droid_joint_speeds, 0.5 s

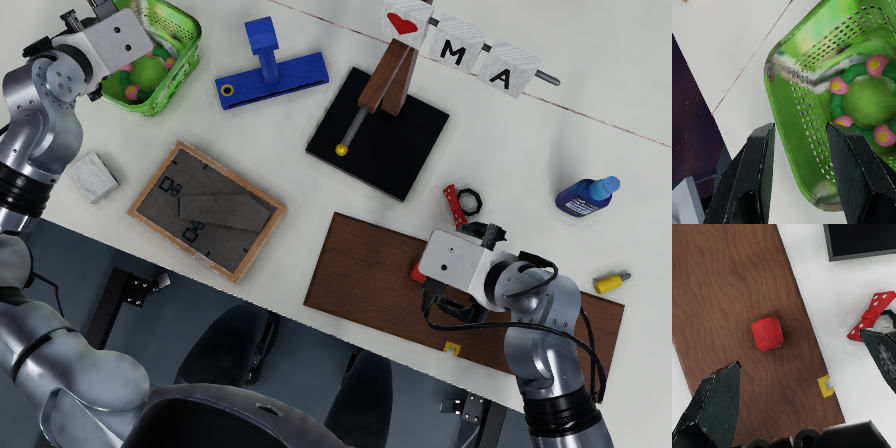R joints -41 -66 28 -16 10 28 69, 277 -127 78, 16 48 -86, 98 -2 17, 77. L joints -46 77 -24 8 -6 45 -42, 370 353 130, 68 18 -71, -47 -63 -61, 29. Camera 133 -37 833, 18 7 -98, 37 -93 0

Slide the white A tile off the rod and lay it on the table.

[0.03, -0.11, -0.23, -0.35, -0.15, 0.04, -0.36, 0.05, -0.01, -0.03, -0.01, 0.01, 0.01, -0.01, 0.00, 0.63]
